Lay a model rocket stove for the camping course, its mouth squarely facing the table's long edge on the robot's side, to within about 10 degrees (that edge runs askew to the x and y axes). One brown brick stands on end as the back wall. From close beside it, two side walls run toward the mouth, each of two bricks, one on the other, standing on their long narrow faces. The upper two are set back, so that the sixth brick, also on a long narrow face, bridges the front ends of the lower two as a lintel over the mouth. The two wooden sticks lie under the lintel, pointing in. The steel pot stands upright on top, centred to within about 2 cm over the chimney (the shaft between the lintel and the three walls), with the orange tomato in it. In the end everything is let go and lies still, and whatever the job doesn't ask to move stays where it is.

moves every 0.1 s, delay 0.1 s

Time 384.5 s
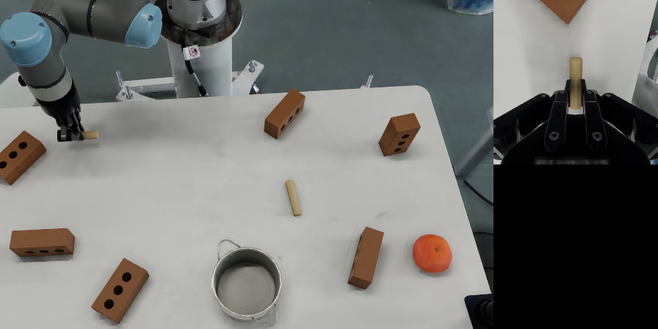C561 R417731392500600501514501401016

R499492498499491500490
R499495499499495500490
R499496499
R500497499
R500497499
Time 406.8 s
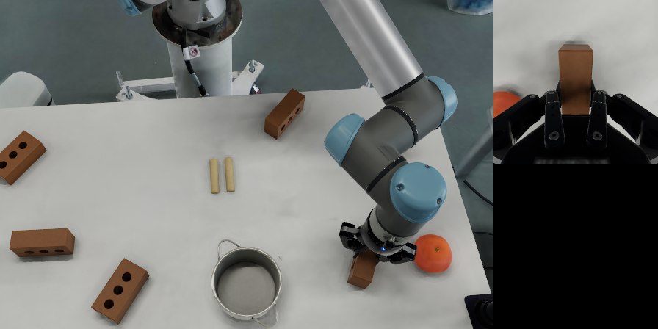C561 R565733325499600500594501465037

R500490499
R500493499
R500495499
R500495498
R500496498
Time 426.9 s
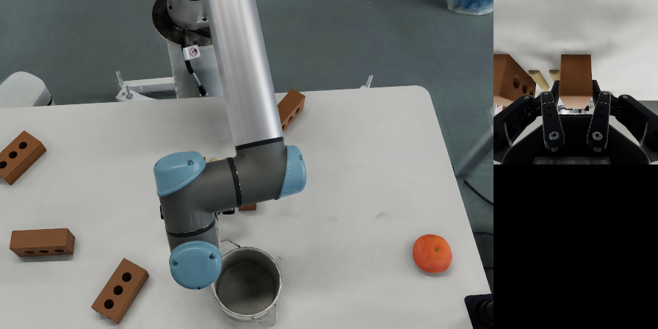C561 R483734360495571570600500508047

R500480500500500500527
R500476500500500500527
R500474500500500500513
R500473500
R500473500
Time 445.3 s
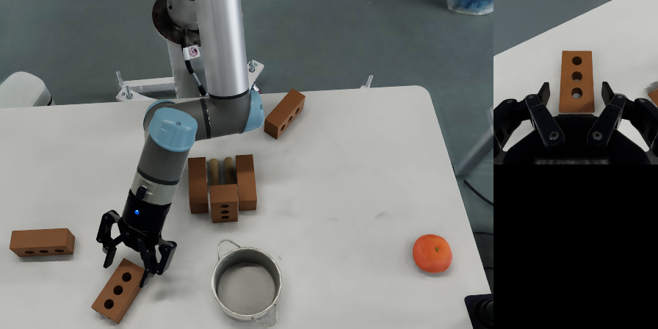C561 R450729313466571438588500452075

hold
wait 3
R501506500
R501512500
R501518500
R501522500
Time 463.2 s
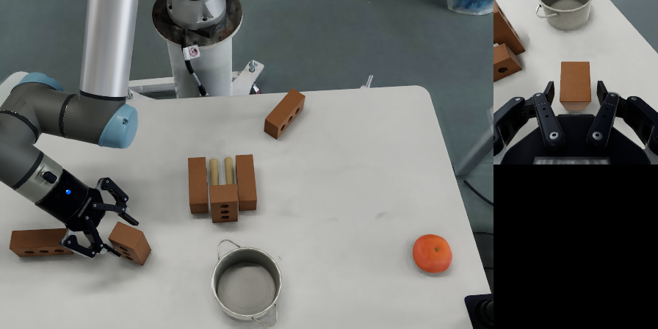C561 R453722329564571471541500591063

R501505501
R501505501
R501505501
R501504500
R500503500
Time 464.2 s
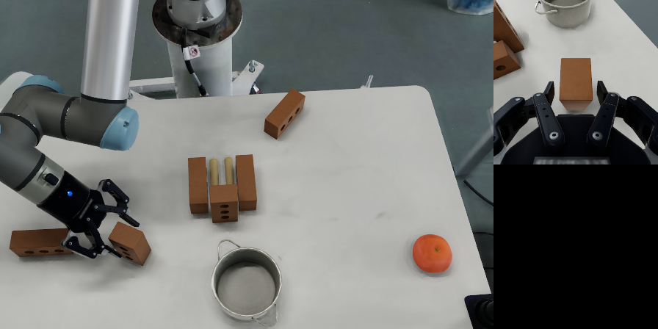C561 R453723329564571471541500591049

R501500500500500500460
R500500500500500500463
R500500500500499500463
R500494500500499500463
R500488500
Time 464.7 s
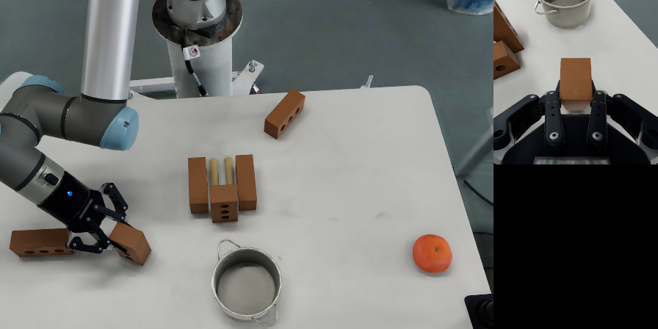C561 R453723329564571471541500591037

R500485500
R500480499496495505490
R500478499492490510490
R499477499489485514490
R499476499487481517490
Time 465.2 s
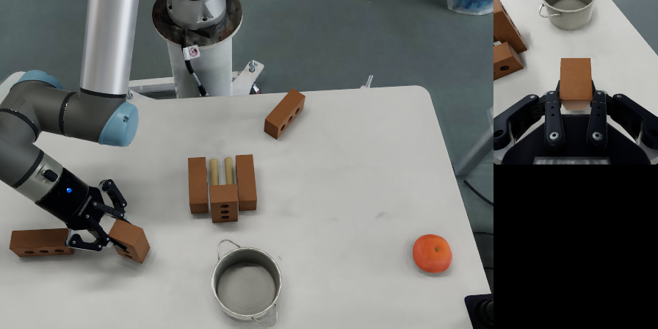C561 R453719329562573472536505593037

R499476499486480519490
R499476499485479520490
R499476499485478521490
R498475499485478521490
R498475499485478521490
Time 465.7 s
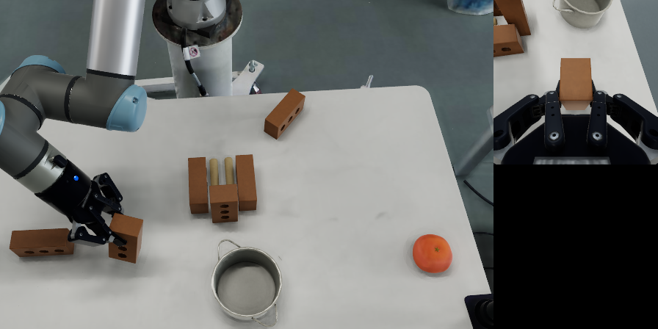C561 R453713330553581474512524596037

R498475499485478521490
R498475499485478521490
R499475499485478521490
R499476500485478521490
R499476500485478520490
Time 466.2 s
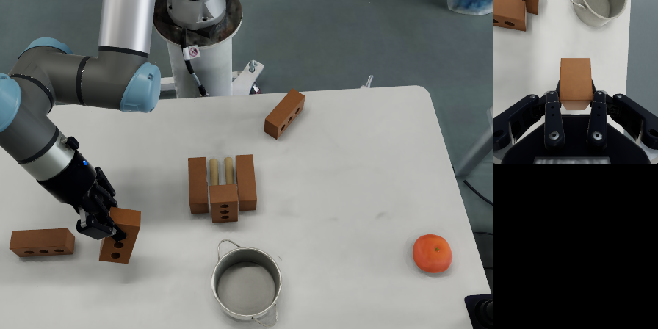C561 R453707329540587472483537591037

R499476500485478520490
R499476499485478520490
R499476499485478521490
R499475499485478521490
R499480499488484516490
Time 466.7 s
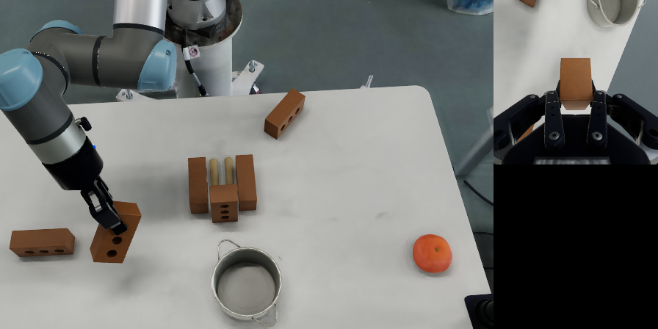C561 R453700329528590466455544578037

R499486500492489511490
R499491500495494506490
R499494500497497503490
R500496500
R500497500
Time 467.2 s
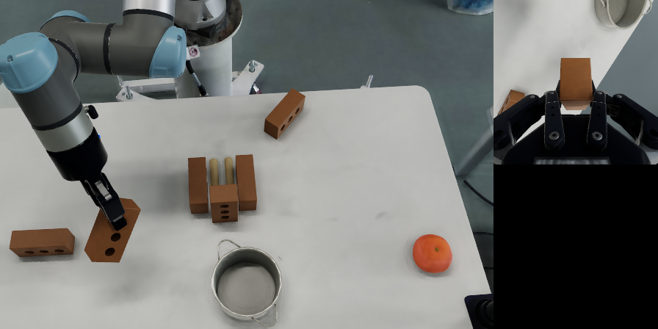C561 R452697329523590463444544570037

R500498499
hold
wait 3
R506501501499498502490
R523505504497493507490
R547511510493485514490
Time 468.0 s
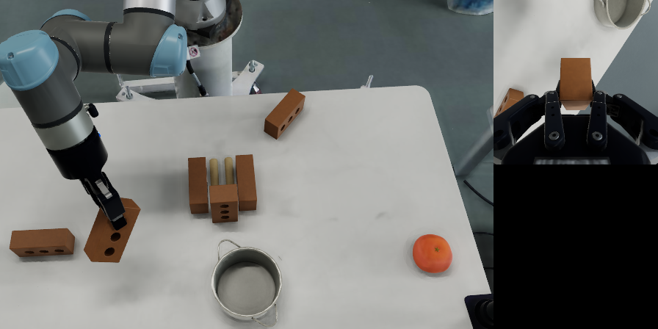C561 R453697329523590462442544569037

R573516519489476522490
R595518530484468529490
R609517542479462535490
R613513554475459537490
R608508564472458538490
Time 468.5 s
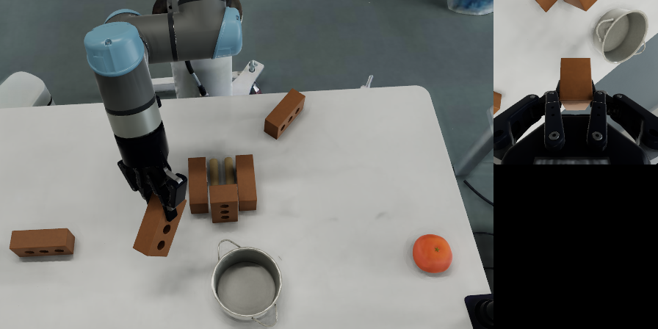C561 R479702337511588454415532542037

R596502569472460536490
R579497569473464531490
R560494562476470526490
R541494548481478519490
R524496533487486512490
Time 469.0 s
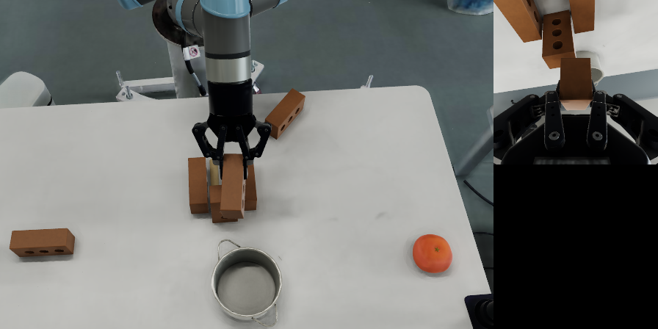C561 R504702356505575434400506500037

R513497519493492507490
R506499510496496503490
R503500505498498502490
R501500503
hold
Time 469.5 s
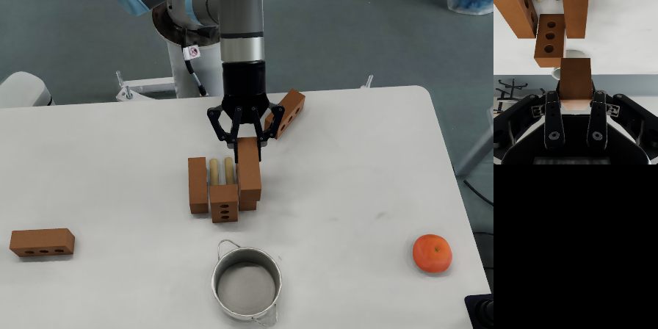C561 R508701360505571429400500493037

hold
hold
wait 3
R500506499
R500512499
R500518499
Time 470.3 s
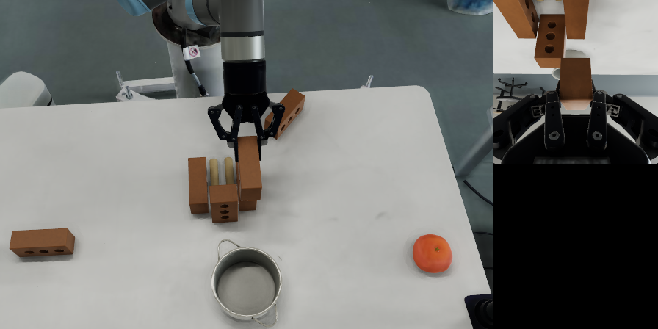C561 R508701360505570429400500493037

R499523500
R499524500
R499524500
R499523500
R500519500
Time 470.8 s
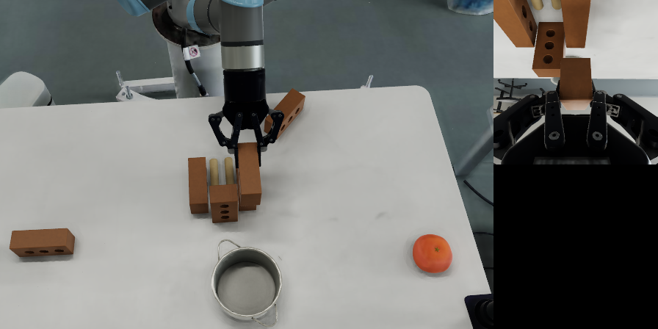C561 R508708360505570429400500493037

R500517500
R500516500
R500515500
R500515500
R500514500
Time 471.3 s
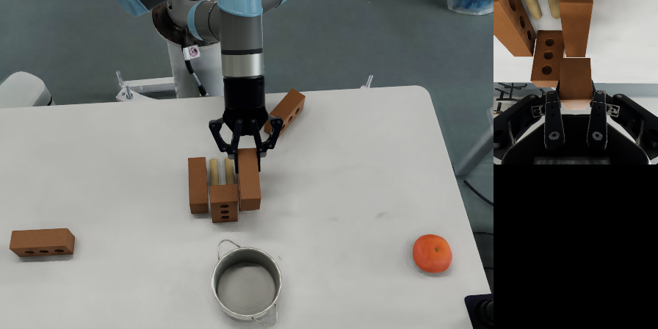C561 R508713360505570429400500493037

R500513500
R500512500
R500511500
R500510500
R500509500
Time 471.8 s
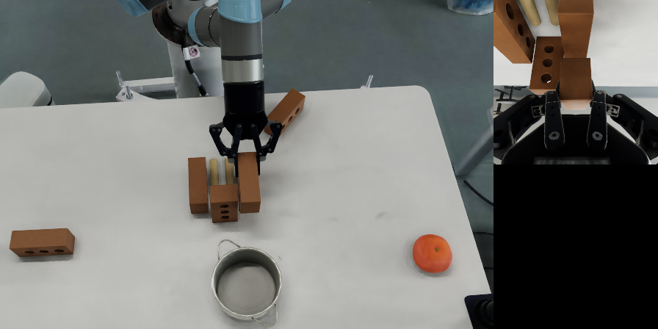C561 R508716360505570429400500493037

R500508500
R500507500
R500507500
R500506500
R500506500
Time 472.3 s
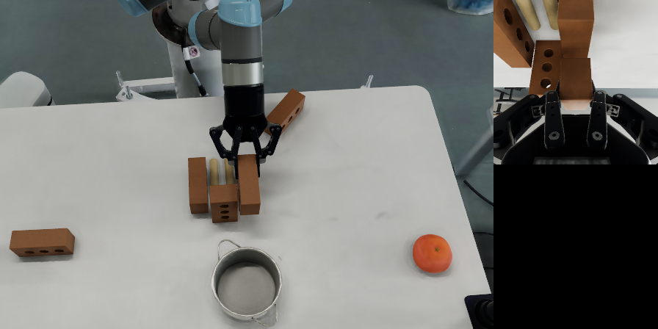C561 R508718360505570429400500493037

R500506500
R500506500
R500505500
R500505500
R500505500
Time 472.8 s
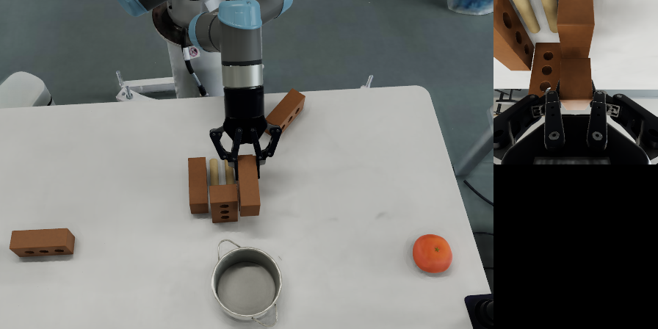C561 R508719360505570429400500493037

R500505500
R500505500
R500505500
R500505500
R500504500
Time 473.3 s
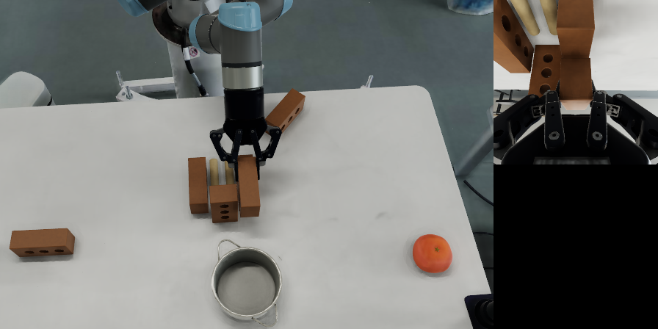C561 R508721360505570429400500493037

R499503500
hold
hold
hold
R500500500501500500514
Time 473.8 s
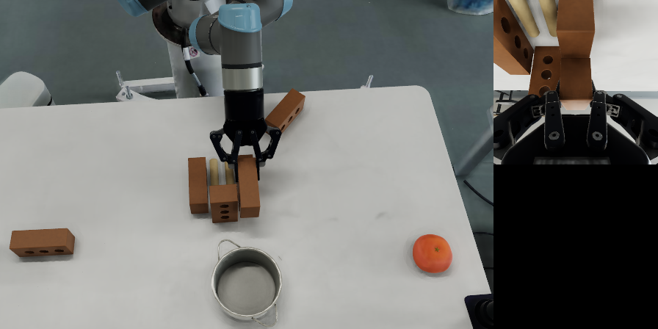C561 R508721360505570429400500493037

R500500500501500500510
R500498500501500500510
R500496500500500500510
R501489500500500499507
R501484500
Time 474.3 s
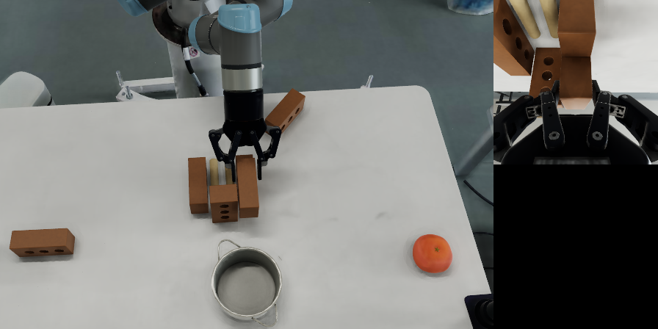C561 R507721360505571430400500493046

R501479500
R501477499
R500475499
R500477499
R500478500499500500512
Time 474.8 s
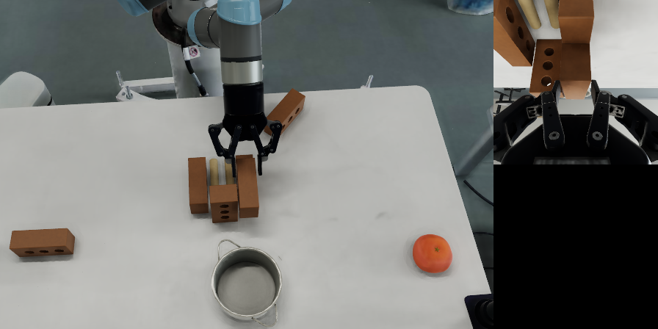C561 R508715360505571430400500493046

R500479500499500500512
R502481503505505499512
R503482506510510497512
R505483509516515495500
R506483512519518494500
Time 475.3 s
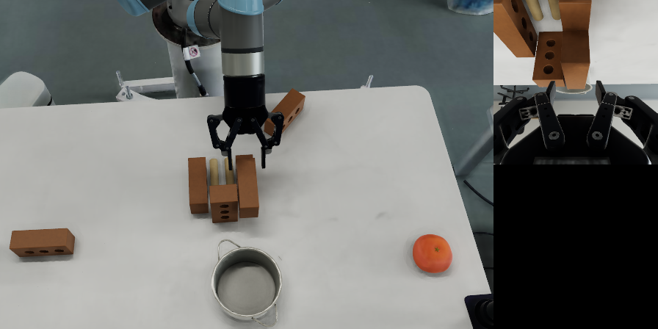C561 R508710361503574433400502498059

R506483514521519494500
R506483514522520494500
R506482515522520493500
R505482515522521493500
R503486511517516495500
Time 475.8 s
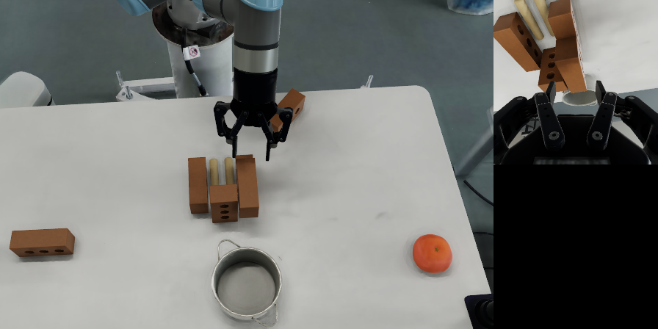C561 R510705365497588452402507519059

R502490508512511497500
R501493504507506498500
R501496502503503499500
R501497501
R501498500
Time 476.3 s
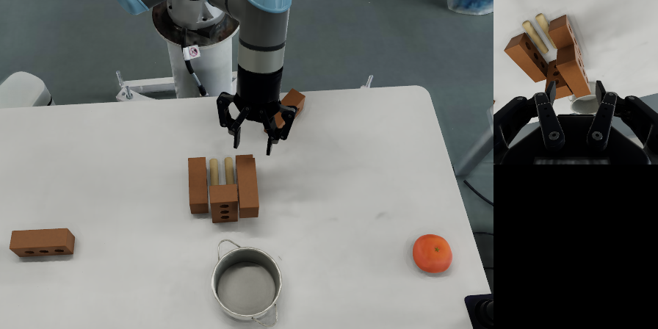C561 R510703367495592461404507528059

hold
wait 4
R503503504501501499500
R512512515504503497500
R523525533509507494500
R534539553515511492500
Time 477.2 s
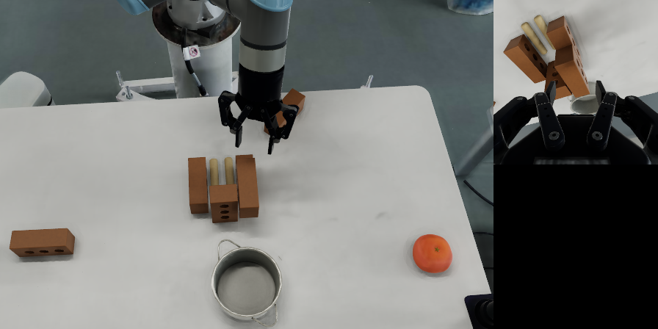C561 R512704369496593463405509530059

R541549572520516491500
R544555587524519491500
R541556595526522493500
R535552596526522496500
R526545587523520498500
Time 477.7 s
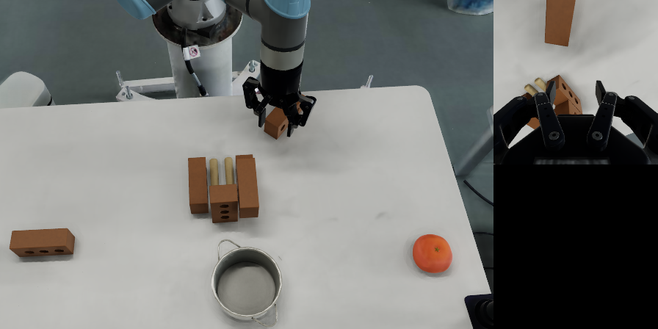C561 R525718391501599484413509548059

R518534569518516500500
R510522547513511501500
R505513528508507501500
R501508515504504501500
R500505508502502501500
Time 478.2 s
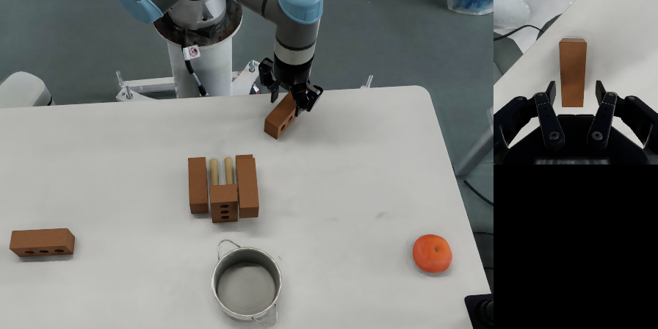C561 R530726407501600499420501560059

R499503504
R499502503
R499502502
R499501501
hold
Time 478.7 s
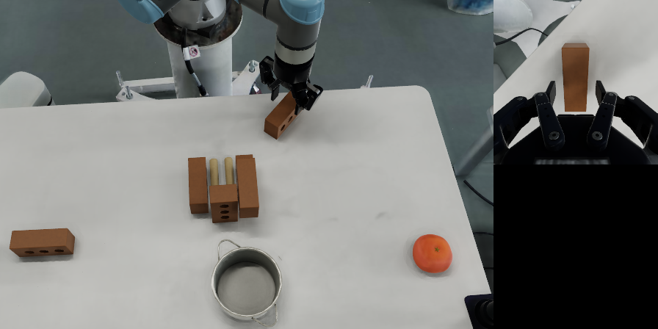C561 R530727409500600499421500561059

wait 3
R500506499
R500512499
R500516499
R500519499
R500519500
R500518500
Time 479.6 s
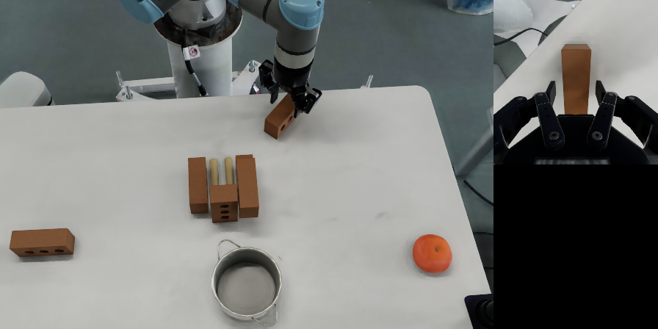C561 R530731409500600500421500561059

R500514500500500500492
R500511500500500500492
R500507500500500500460
R500504499500500499460
R501502499500500499460
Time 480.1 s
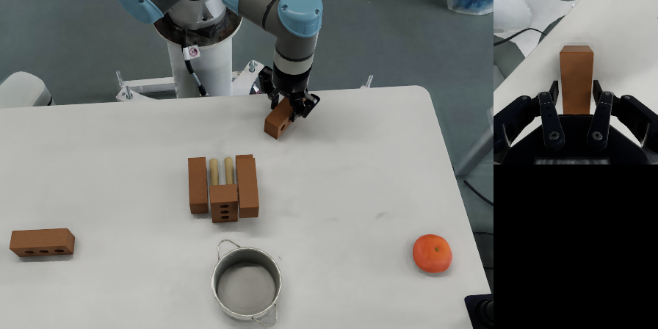C561 R530734409500600500421500561050

R501501499500501499460
R500501500500501500463
R500501500500501500463
R500494500500500500463
R499488500
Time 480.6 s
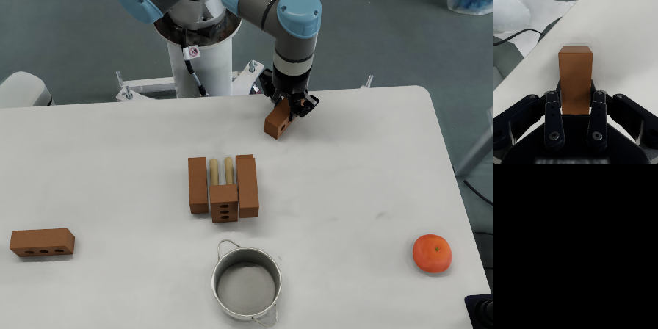C561 R530735408500600500421501561037

R499484500
R500480500500506500490
R501480500500512500490
R501481500500517500490
R501482500500521500490
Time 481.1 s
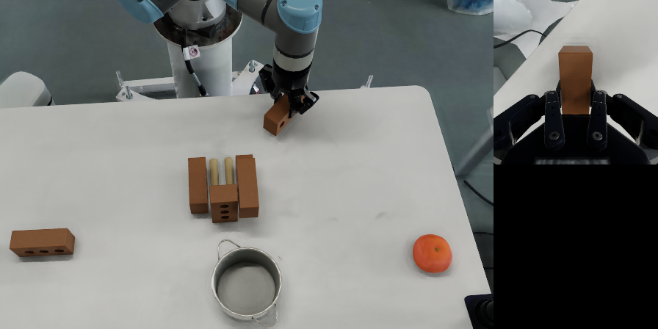C561 R530730409500600500425500566037

R501486500500516500490
R501490499500512500490
R501493499500507500490
R501495499500503500490
R501496500
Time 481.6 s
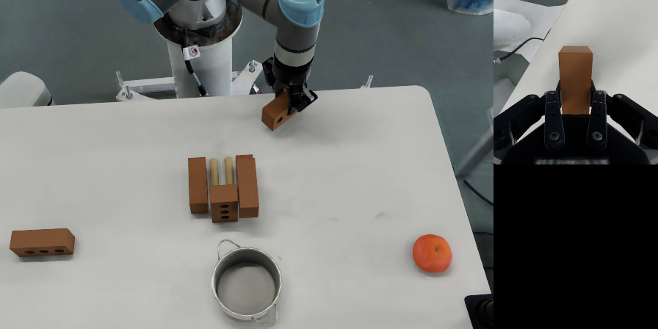C561 R530728409500600500434500575037

R501497500
R500498500
hold
hold
hold
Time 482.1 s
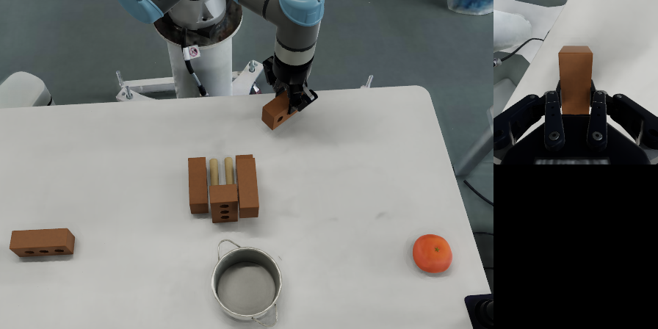C561 R530727409500600500435500576037

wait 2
R494498492500504500490
R478491474500515500490
R454481450500529500490
R426472430500543500490
R403465420500551500490
R417471436500542500490
R414472444500540500490
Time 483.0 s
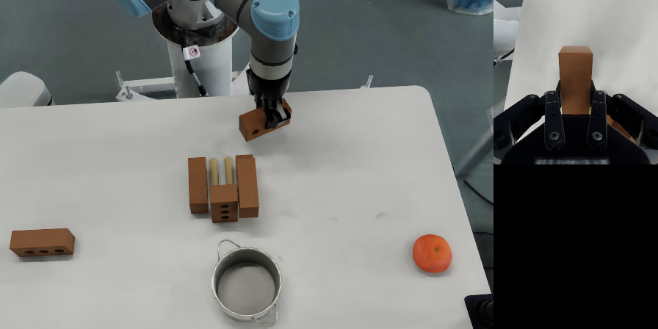C561 R512719391500600500466500594037

R429478459500532500490
R448485472500523500490
R466491483500515500490
R481495491500508500490
R491498496500504500490
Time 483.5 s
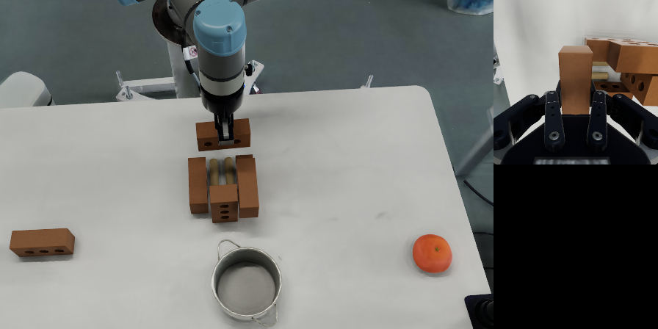C561 R495714381500600499491501600037

R496500498
R498500500
hold
hold
hold
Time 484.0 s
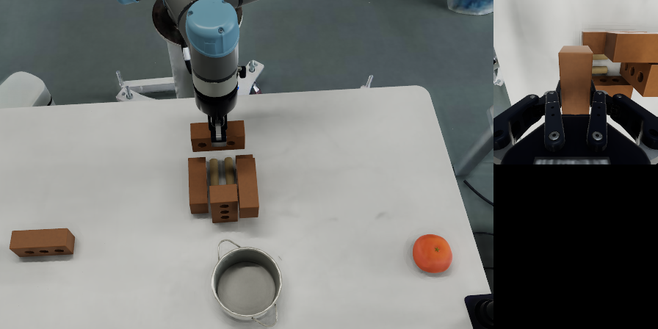C561 R494714381500600499493501600037

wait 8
R500503496
R500505493
R501508491
R501509489
R501509489
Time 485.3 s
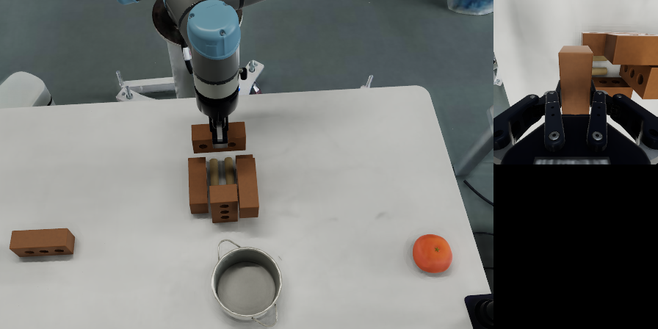C561 R494715380500600499493501600037

R500508490
R500507491
R500507491
R500506492
R500506493
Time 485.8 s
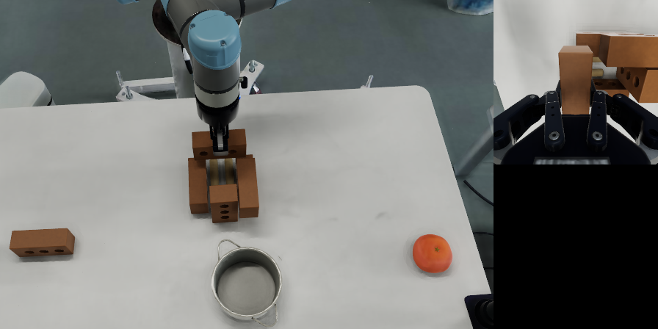C561 R495717377500600499493501600037

R500505493
R500505494
R500504494
R500504495
R500503495
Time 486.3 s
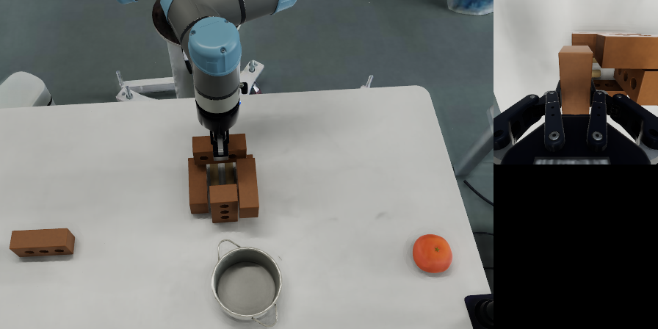C561 R495719376500600499493501600037

R500503495
R500503495
R500503496
R500503496
R500503496
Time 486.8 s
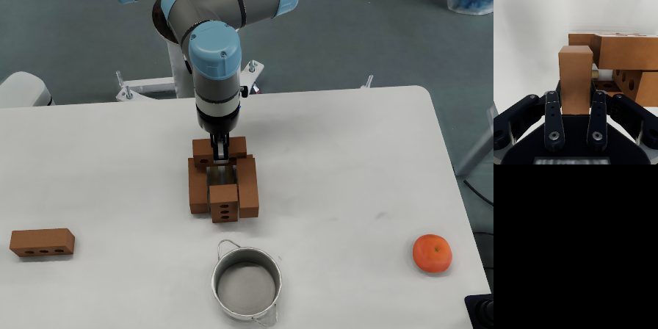C561 R495720375500600499493501600037

R500503497
R500504498
R500504498
R500504499
R499504499
